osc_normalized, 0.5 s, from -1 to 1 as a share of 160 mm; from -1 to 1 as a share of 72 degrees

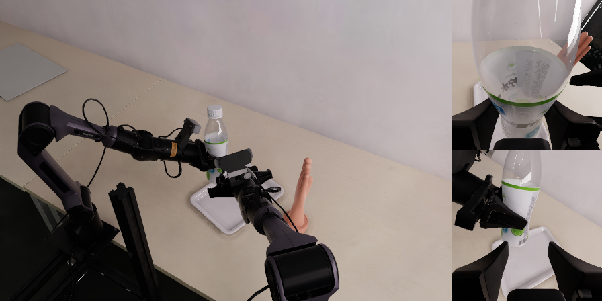R 259 -25 217, 61 63 -48, 76 -64 12, 58. L 306 57 197, 66 -63 -41, -58 -77 27, 59. Camera -334 -387 970, 60 40 -69, 54 -84 -1

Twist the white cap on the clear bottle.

[-0.124, 0.003, 0.532, 0.379, -0.042, 0.085, -0.34, -0.351, -0.255, 0.023, -0.020, 0.039, -0.124, -0.10]
